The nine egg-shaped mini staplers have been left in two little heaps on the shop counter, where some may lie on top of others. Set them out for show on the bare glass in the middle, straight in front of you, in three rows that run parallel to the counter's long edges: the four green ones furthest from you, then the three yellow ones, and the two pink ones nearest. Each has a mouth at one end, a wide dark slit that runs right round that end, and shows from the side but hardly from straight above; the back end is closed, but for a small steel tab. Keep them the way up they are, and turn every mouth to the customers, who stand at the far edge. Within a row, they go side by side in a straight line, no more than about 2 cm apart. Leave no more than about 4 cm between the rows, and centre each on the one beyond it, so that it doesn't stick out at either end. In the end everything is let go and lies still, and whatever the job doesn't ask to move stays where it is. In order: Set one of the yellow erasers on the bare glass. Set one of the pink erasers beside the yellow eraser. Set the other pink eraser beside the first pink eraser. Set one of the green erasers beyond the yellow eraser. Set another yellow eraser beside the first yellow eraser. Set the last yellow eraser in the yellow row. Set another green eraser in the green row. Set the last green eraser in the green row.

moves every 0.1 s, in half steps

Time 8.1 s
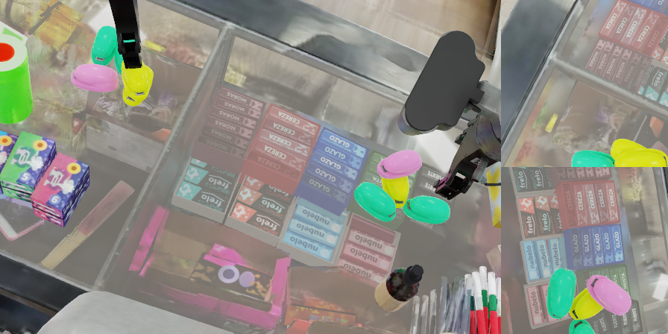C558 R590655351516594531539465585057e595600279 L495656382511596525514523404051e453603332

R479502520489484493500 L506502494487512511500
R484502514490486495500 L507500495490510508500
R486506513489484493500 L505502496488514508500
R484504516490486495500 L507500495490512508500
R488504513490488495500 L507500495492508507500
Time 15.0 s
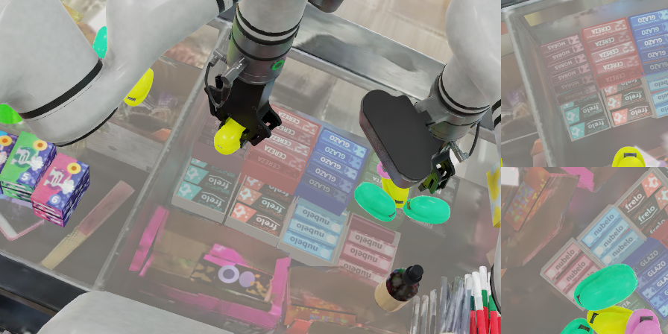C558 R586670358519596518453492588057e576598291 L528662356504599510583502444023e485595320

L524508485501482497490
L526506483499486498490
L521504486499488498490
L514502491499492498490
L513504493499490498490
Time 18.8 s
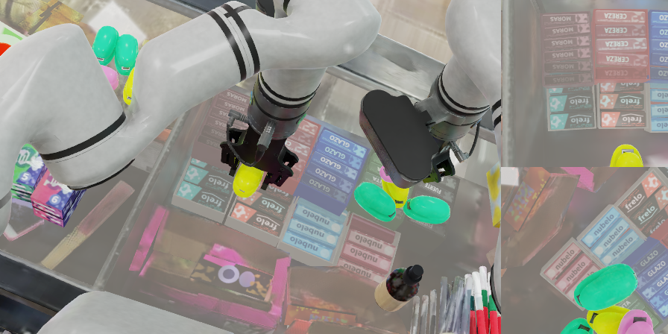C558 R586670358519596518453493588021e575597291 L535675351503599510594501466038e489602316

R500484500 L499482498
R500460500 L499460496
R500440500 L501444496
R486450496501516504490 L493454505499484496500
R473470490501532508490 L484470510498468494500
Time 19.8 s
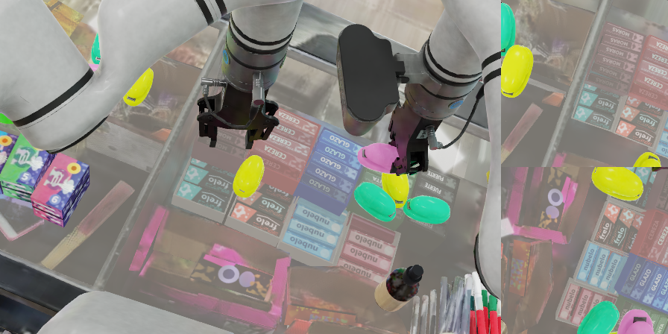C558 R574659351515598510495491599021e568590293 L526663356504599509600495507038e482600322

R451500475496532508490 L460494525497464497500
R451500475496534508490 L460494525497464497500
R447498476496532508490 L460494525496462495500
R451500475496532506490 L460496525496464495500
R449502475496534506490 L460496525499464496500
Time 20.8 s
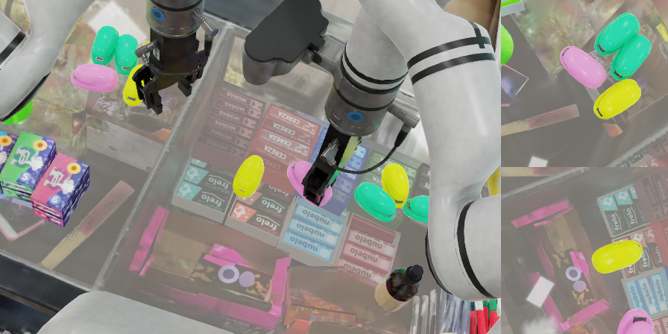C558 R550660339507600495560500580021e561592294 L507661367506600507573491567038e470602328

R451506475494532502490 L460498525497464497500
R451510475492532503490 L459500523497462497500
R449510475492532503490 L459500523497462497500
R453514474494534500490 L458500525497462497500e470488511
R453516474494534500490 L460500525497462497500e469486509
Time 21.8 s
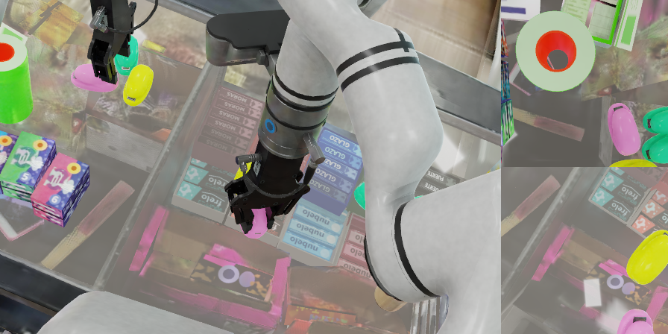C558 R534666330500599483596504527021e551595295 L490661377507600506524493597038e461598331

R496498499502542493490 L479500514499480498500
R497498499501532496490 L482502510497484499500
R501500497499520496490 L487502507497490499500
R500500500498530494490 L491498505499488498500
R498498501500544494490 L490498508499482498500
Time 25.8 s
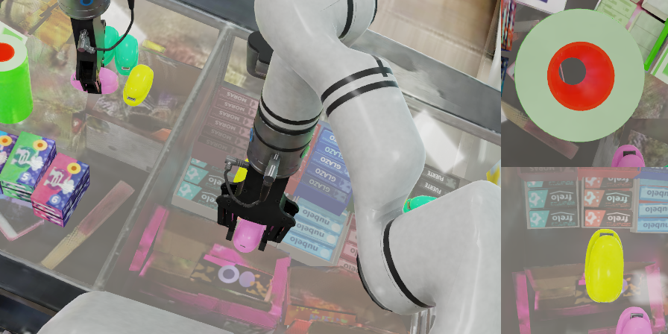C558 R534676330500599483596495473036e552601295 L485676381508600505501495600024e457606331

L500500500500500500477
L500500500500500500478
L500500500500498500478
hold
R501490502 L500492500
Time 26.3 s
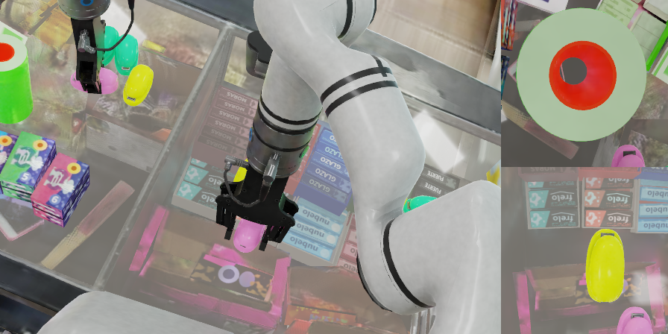C558 R534676330500599483596495473037e552600295 L485676381507600505500495600023e457606331

R499482503 L500484500
R498462507 L503460501
R499446509 L503440501
R510454509506486504500e517476500 L511450496502516499490
R520470508509474507500e556504504 L517470488502532499490
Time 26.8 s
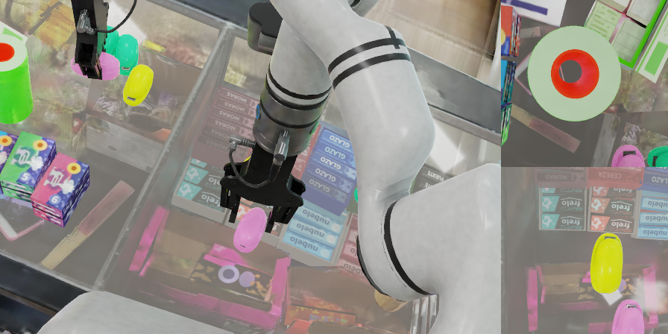C558 R534667331500599485598498481037e551594295 L485667380507600504509495600023e458601331

R542484506506470506500 L523484475501536502490
R548486511506468506500 L528486471501536502490
R548488511506468506500 L533490467501538502490
R549492508506470506500 L532492465501536502490
R549494508506470506500 L532494465499538503490
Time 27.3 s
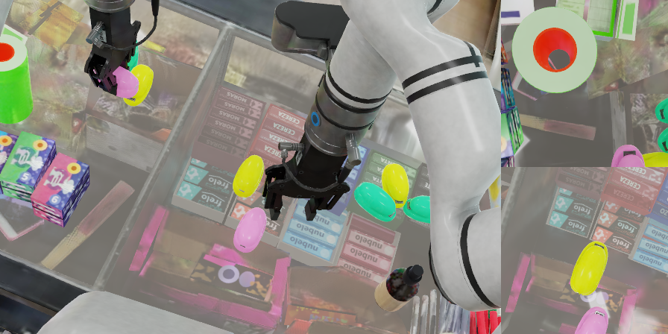C558 R546664334498600491599503512037e565596294 L492664372506600502541495591023e460602331

R552494509506470506500 L530496466499538503490
R550494510506470506500 L534496465501536502490
R550494510508470506500 L534496465501536502490
R548496511508470504500 L532498465498538501490
R548496511508470504500 L532498465498538501490
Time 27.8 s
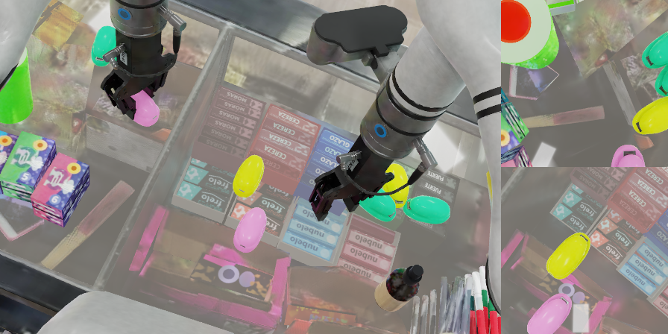C558 R558663336496600496590506542037e575597291 L500664363504600500569497572023e464604330

R548496511508470504500 L532498465500536500490
R553496511508470504500 L532498465500538500490
R551498512510470503500e538490482 L532498465498538501490e509492497
R552498509510470503500e538490480 L532498465498536501490e510488499
R550496510510470503500 L532496470499536498490
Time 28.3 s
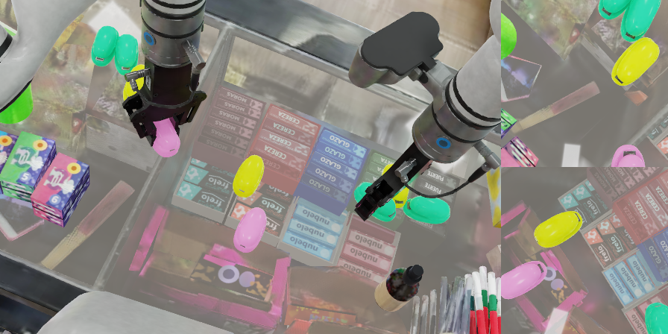C558 R570663339493600502573504569037e584596287 L507664354503600497590498545023e468603329

R550498510509472501500 L532498470500536500490
R550500510509470501500 L532500465500536500490
R550500510509470501500 L534500463497538499490
R550500510509472501500 L532500463497538499490
R549498508509472501500 L532502463498536501490
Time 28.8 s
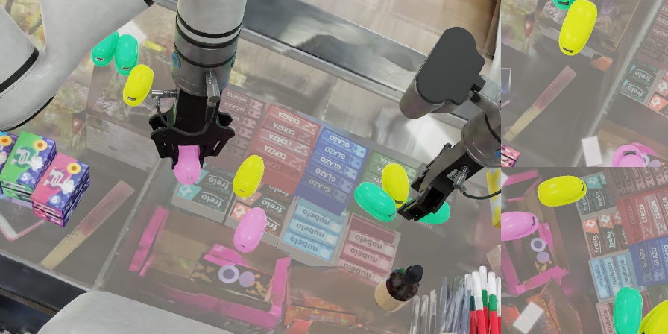C558 R582663341491599507548498588037e589595284 L515664346502600495599499512023e472603327

R549500508509472501500 L532502465498538501490e515486495
R548500509509472501500 L530502466497534499490e511486496
R530500507506484500500 L519498483499520496490
R523498507506490500500 L516500486499516498490
R525500506506484500500 L517502483499520498490
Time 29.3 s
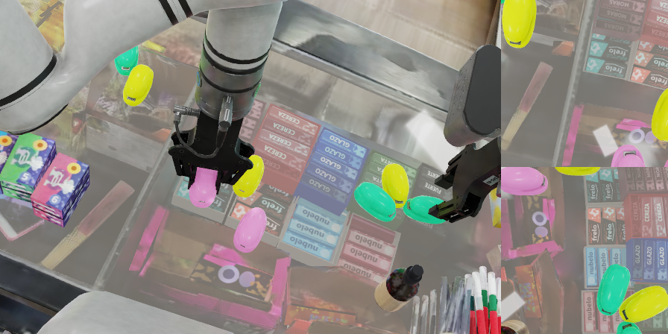C558 R591663343489599511529492595037e590594283 L520665340501600493599498488023e476601325

R527500503504486499500 L519502481499518498490
R520498503504490499500 L514502487500514500490
R513498506504494499500 L511502490500510500490
R512500504504492501500 L509502490499512498490e498488501
R514500504504486501500 L509502490497518499490e498486501
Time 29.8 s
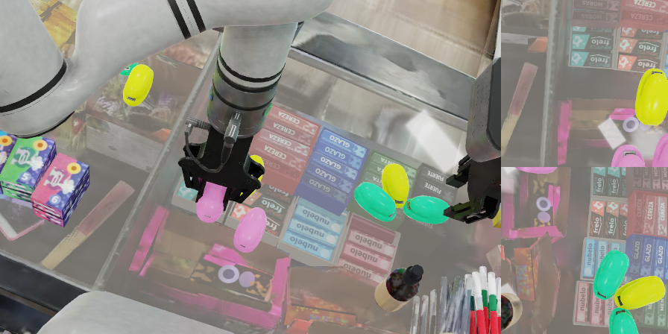C558 R595664344489598513518489598037e590593283 L522666336500600492597498475023e477601325

R516500503504486501500 L513498493499518498490
R515498505506486498500 L512500492499516498490
R510498503504492499500 L508500493499510498490
R504498501 L503500497
hold
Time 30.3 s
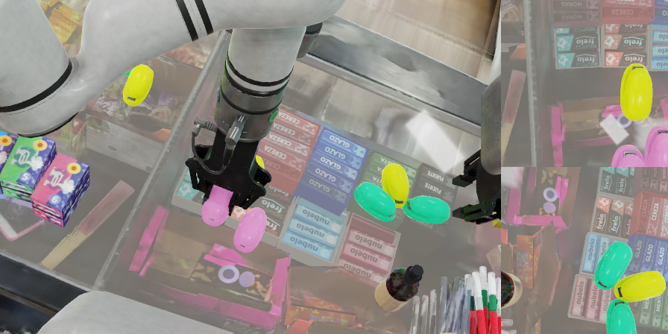C558 R597664344488598515510486599037e590593283 L524666335500600492594497466023e478600324

hold
hold
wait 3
R491520505500500500506 L500514500501502502490
R482536508500500500506 L501524502499502504490
R477540506 L500526500
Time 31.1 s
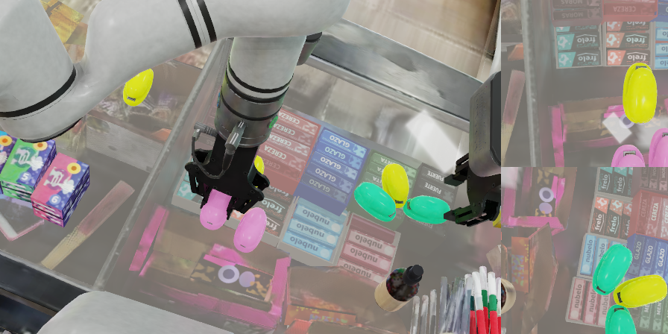C558 R595668345488598515511486598042e591595282 L524669335499600492594498465023e479601324

R484526503499500503500 L500516500501500502490
R492522503 L500516500
R495522504 L501518502
R494522502 L500516500
R496520499 L500514500
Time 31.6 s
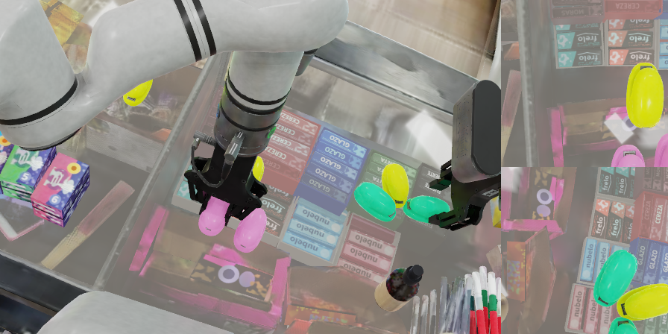C558 R593673346487598515511486598043e591598283 L524673335498600492594499465023e479603323

R498518501 L500512500
R498518501 L500512500
R498518501 L501514502
R498516501 L501514502
R497510499 L498508501
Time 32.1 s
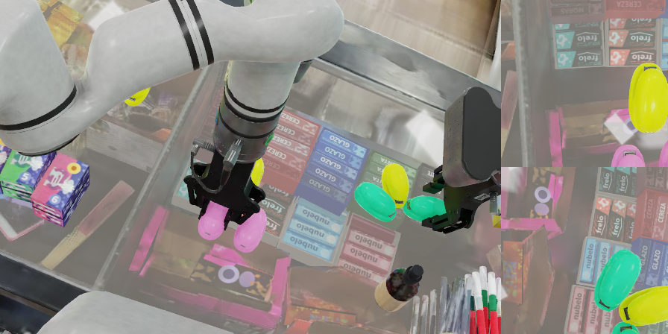C558 R593676347487598515511486598043e590600283 L524676335498600492594499465023e479604323

R499504498 Le499492503
Le499490503
hold
hold
hold
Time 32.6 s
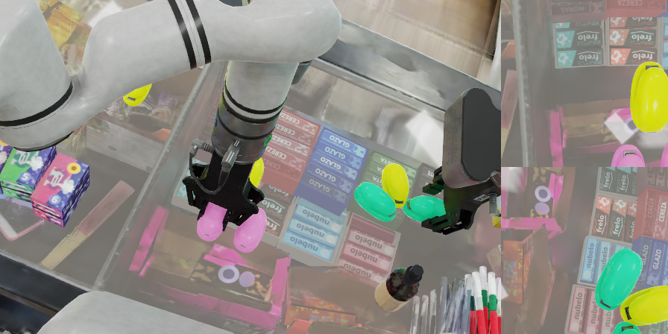C558 R593676347487598515511486598043e590600283 L524676335498600492594499465023e478604324

R500502500499500498460 L501500502501500502516
R500502500500500500460 L501500502501500502516
R498500501500500500471 L502500499500502500513
R498500501500500500477
R498500501500500500478
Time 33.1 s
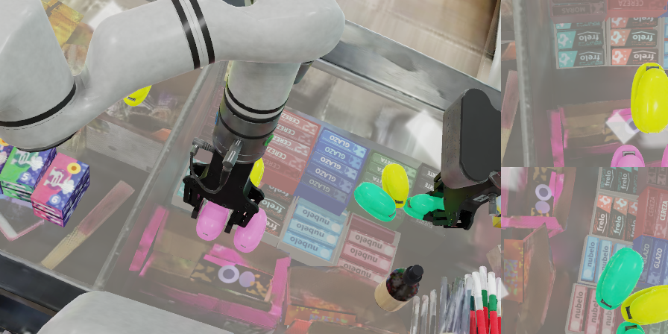C558 R593677347488598515511486598023e590600283 L524676336498600492594499465038e479603324

R498500501500500500478
hold
R498492501 L500490500
R500484500 L501482502
R500460500 L501462504
R502440499 L502446506
R496452506500514500490 L497452516503514497500
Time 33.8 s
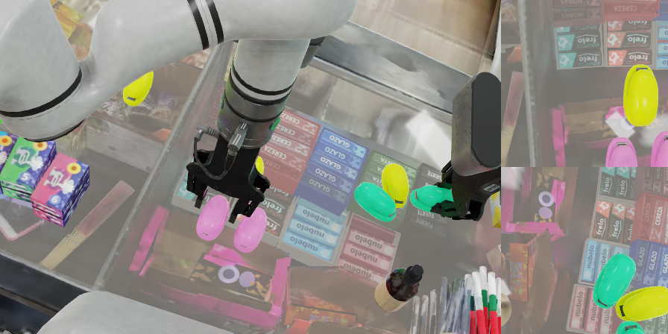C558 R593669346488598515514487598023e589596284 L524668336498600492592499462038e480599323

R490472508500530500490 L489464523505530496500
R484484508498532501490 L478474535505536496500
R482488508498532501490 L473480545505534496500
R476490510497532499490 L470484549506532498500
R470492511497530499490 L468488549506532498500
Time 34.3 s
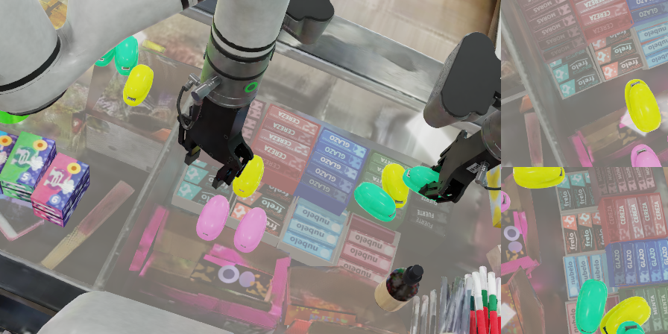C558 R588665349493598516544489589023e589595284 L519663346499600497574498432038e476594325

R472494512500532500490 L469490551506534498500
R472494512500532500490 L470492553506534498500
R474498511500532500490 L469494551506532498500
R472498512500530500490 L469494551506532498500
R470498511500530500490 L467496552506532498500
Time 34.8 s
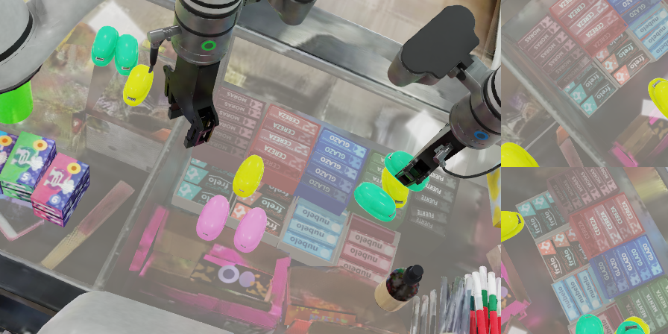C558 R581664352497598517570489570023e586596286 L512661358501600502546501411038e471592327

R470498512500532500490 L469496551506532500500
R470498512500532500490 L467498550506532500500
R472498512500532500490 L468498549506532500500
R472500512502530499490 L467500552506532500500
R472500510502532499490 L469500551507532502500
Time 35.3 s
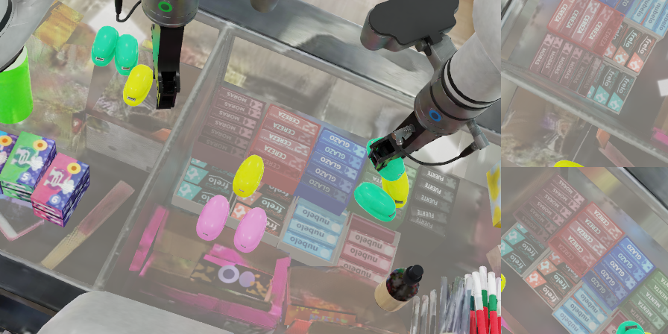C558 R574664355503598518589489544022e580596289 L504661371502600507513507401038e468590328

R470500511503532501490 L468502549507532502500
R470500512503532501490 L470502549507532502500
R470500512503532501490 L475502543507532502500
R469500513503532501490 L480502534507532502500
R470502512504532501490 L491500518505566507500
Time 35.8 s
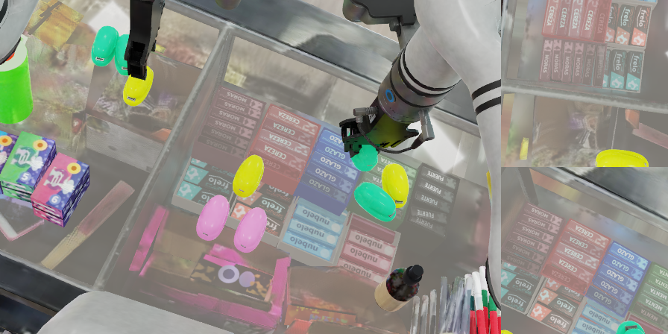C558 R567664358507598519599490513022e573595292 L498662381503599512473512404038e467589328

R470504512504532501490 L493500505502596512500
R472504512504530501490 L502498499502600512500
R472502512504530501490 L502500499504594511500
R484502508502518499490 L500500500503556508500
R486502507502514499490 L496500499500546506500e504500499
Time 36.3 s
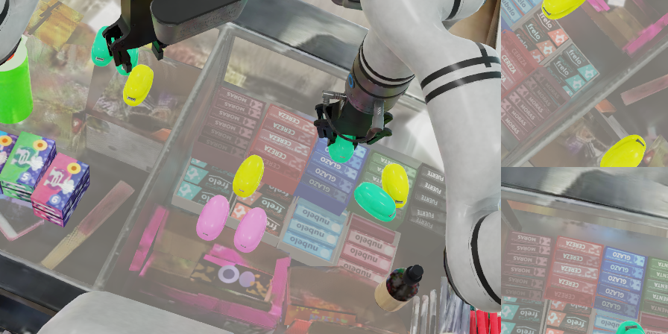C558 R561664360512597520599491488022e565595294 L498662382503599512413508452038e468589328

R487502507503518501490 L498500501501554508500
R483502506503516501490 L502500499500552506500
R487502507503514501490 L502500499502544506500
R487504507504518501490 L500498500503558508500e491504503
R489504506504524501490 L497500499501580510500
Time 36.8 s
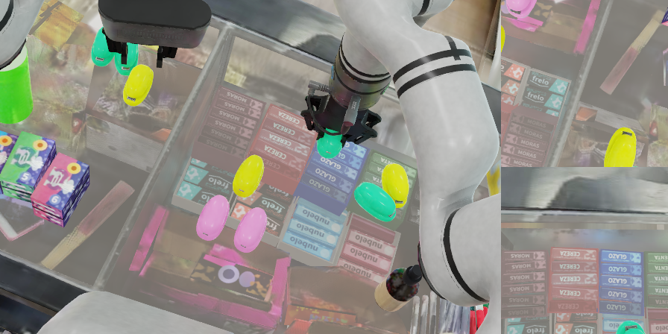C558 R558665362514597520595492471022e560594294 L498662382502599512400501507038e468589328

R489504504504518501490 L496500499501562508500
R492502503502510499490 L497500499499524503500
hold
hold
hold
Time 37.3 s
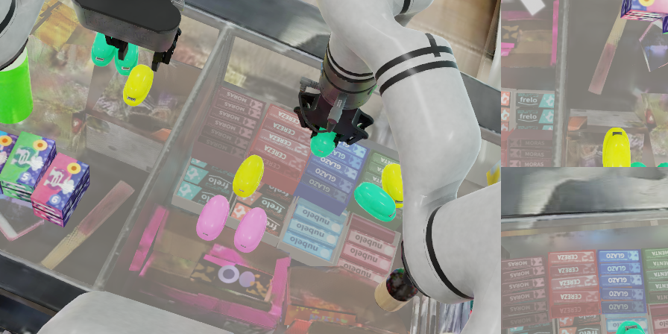C558 R557666362515597520593493464022e558595295 L498662382502599511403499525038e468589328

hold
R500514500501502502490 L501522496500500500512
R500524500 L499540492500502500512
R501528497501504502490 L492546490498502501508
R499518498 L492530494
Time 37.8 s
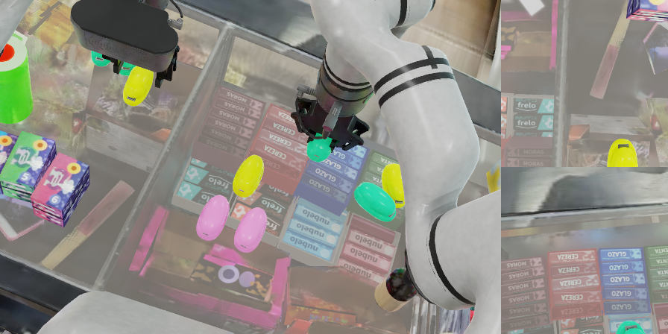C558 R556669362515597521592494462022e559597295 L498668380502599511403499526050e464594330

R502518499 L497524499
R502518499 L499522503
R501518497 L499522503
R500516500 L496520501
R500514500 L496518501
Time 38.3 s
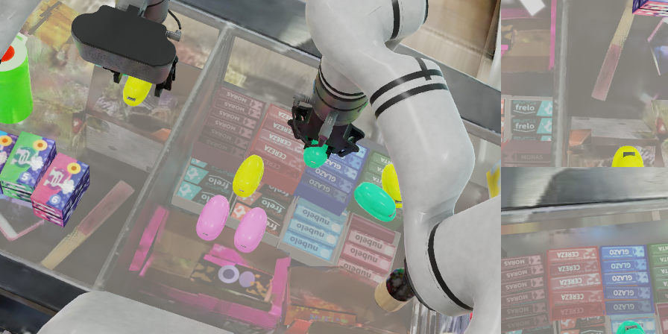C558 R556673362515597521593494462022e560600295 L498673380503599511403500526050e463597330

R502514499 L496516501
R502516499 L498516501
R501514497 L496516501
R501508497 L496510501
R502504499 L496504501
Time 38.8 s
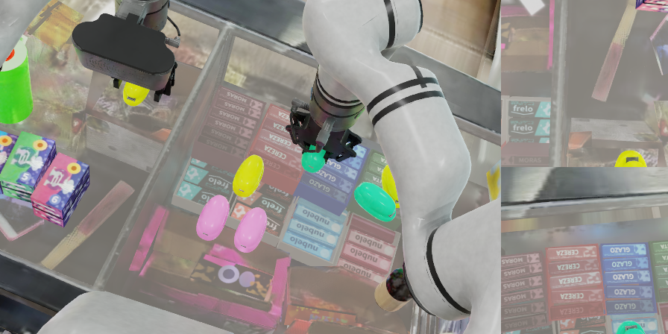C558 R557676362515597521592494462022e561601295 L498676381503599511403500526050e463599330

hold
hold
hold
hold
R500500500500500500516 L498500501501500502460
R500500500500500500517 L498500501501500502460
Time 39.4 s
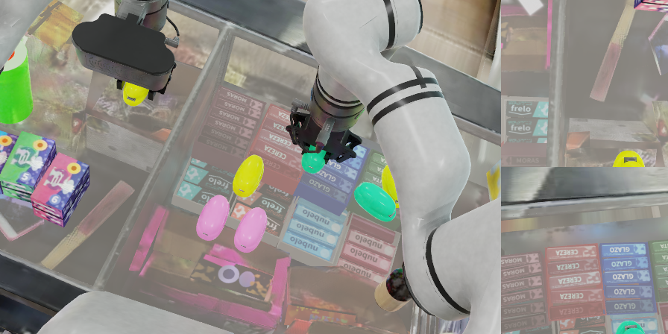C558 R557676362515597521592494462029e561601295 L498676381502599511403499526031e464599330

R500500500500500500513 L500500500500500500463
L500500500500500500477
L500500500500500500477
L500500500500500500478
hold
R499492498 L500492500
R497482497 L500484500
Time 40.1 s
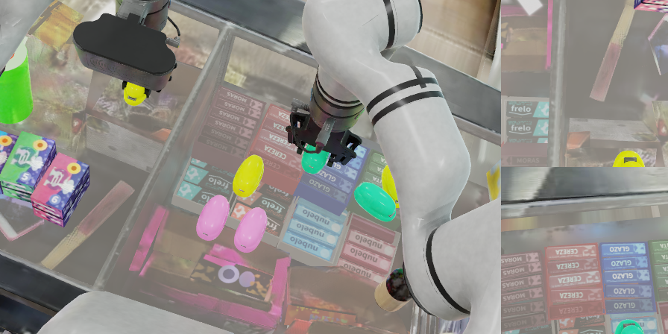C558 R557675362515597521592494462037e561601295 L498676381501599511403499526023e464598330

R495462491 L500460500
R490446491 L500442500
R498456494500498500500 L512448492499484496490
R505472496498496501500 L521464482496466495490
R514482493496494501500 L534478471496464495490
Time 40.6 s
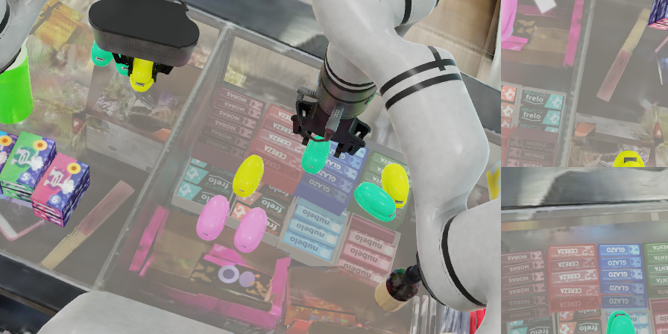C558 R556667360515597520593493465037e562597294 L500665379502599510400501509023e468592329

R519482493499494503500 L542484462496464495490
R523486492499494503500 L545490459494466496490
R526490491496494501500 L545492459494466496490
R526492491496496501500 L549494458494464496490
R526494491499496503500 L547498458495466498490
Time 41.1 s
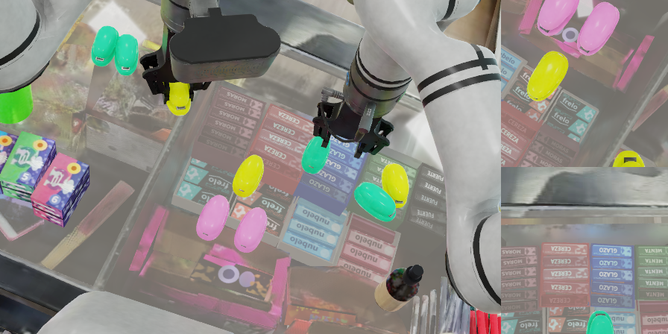C558 R562664358512597519596493471037e567595293 L511663369503600507404504474023e474591326

R526494491499494503500 L546500456495466498490
R526494491497494503500 L546502456495466498490
R526496491497494503500 L546504456495466498490
R528496488498496501500 L546508456495466498490
R528498488498496501500 L538510463495466498490
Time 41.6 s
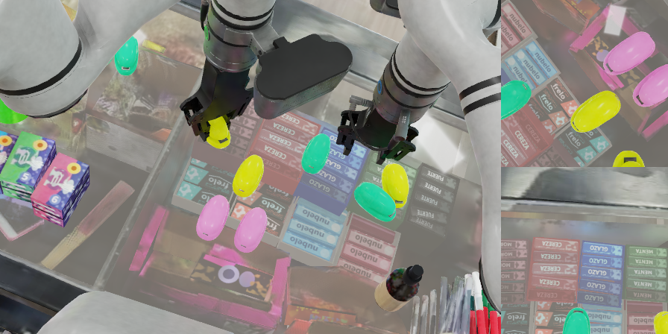C558 R568663356510598518597494477037e573595292 L522664359503600504418505442023e481591322

R526498489497494503500 L530510470495464498490
R526498491497494503500 L516506484495432498490
R526498491499494503500 L506502494495404498490
R526500489499494503500 L502500499497396497490
R528500488498494501500 L502500499497396497490e494510506
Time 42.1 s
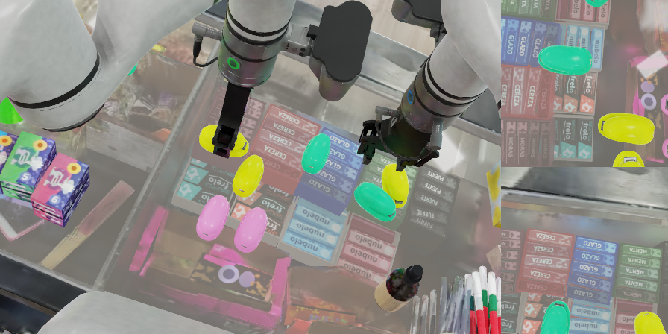C558 R574663354508598516599495485037e578596290 L525665356504600503484503401023e483591320

R528500490498496501500 L497500499497396497490
R525500491499496503500 L497502499497402497490
R516500492 L499502498497446497490
R514500493499498503500 L496500501497456499490
R513500493 L498500501497440499490
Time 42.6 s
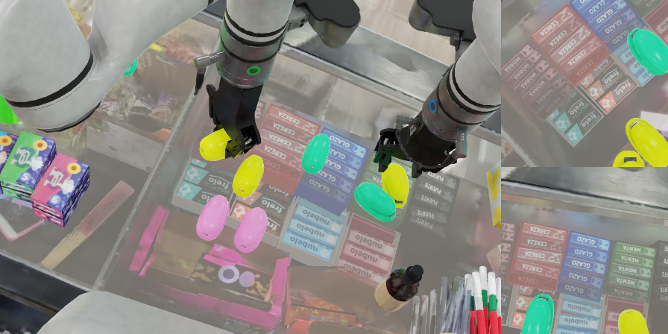C558 R579663352506599516599496489037e581596288 L525665356504600503553501415023e482593321

R515502495498498501500 L500500500497440499490
R511502496 L501500497497456499490
R511500496499496503500 L499498498497438499490
R513502495499494503500 L499498498497410497490
R511502496 L499500498499442498490e495510504
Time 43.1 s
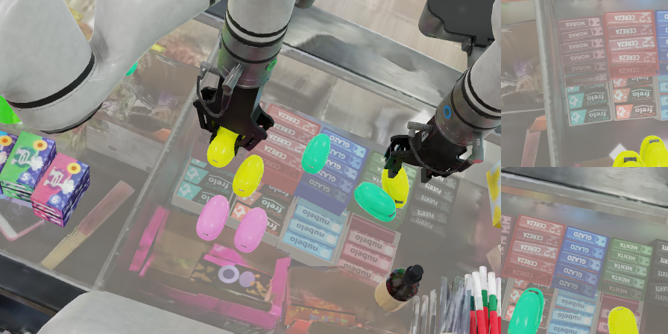C558 R582664351505599514600496493037e583596288 L525665356504600504592498462023e483593321

R504500499 L498502501499486498490
hold
hold
hold
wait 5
R503520509500500500507 L500512500
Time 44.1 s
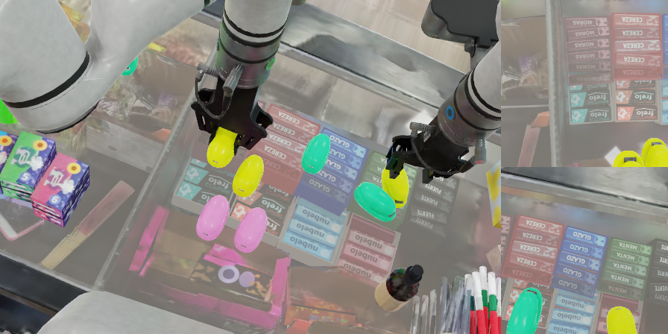C558 R582665351504599515600497493038e583596288 L525666356504600504594497465023e482594322

R504536518500498500507 L500524500
R502540518 L500528500
R496524514 L500520500
R496520506 L500518500
R497522503 L500518500
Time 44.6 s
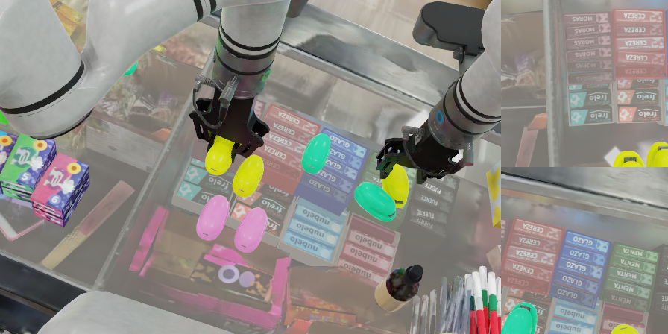C558 R583672355504599515600497493044e579598289 L525670356505600503594497465023e481598323

R501524502 L499518498
R501520502 L500514500
R500516500 L500514500
R500516500 L500514500
R502518499 L500516500
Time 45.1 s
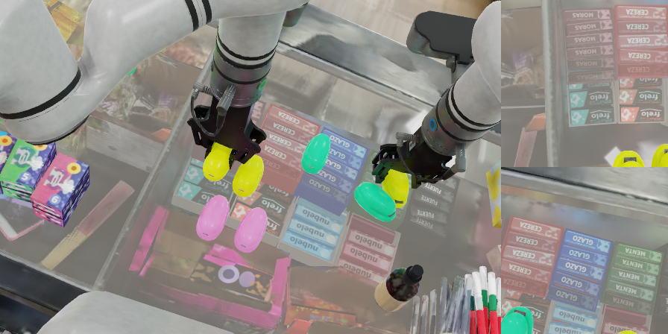C558 R583676355504599515600497493044e579600290 L525674355505600503593497465023e480600323

R500516500 L500514500
R500510500 L500510500
R500504500 L500504500
hold
hold
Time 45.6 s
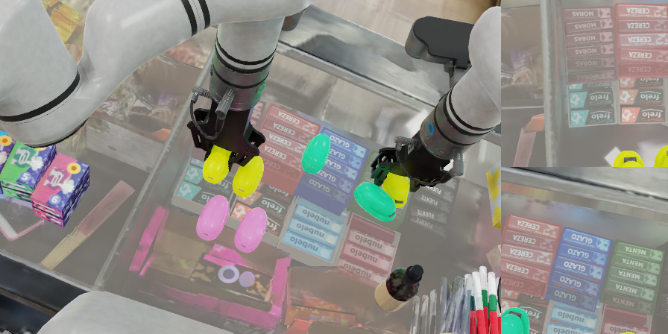C558 R583677355504599515600497493044e579601290 L525675355505600503593497465023e480601323

hold
R498500501499500498460 L500502500501498502516
R498500501500500500460 L500502500501498502516
R498500501500500500470 L502500499500500500513
R500500500500500500477
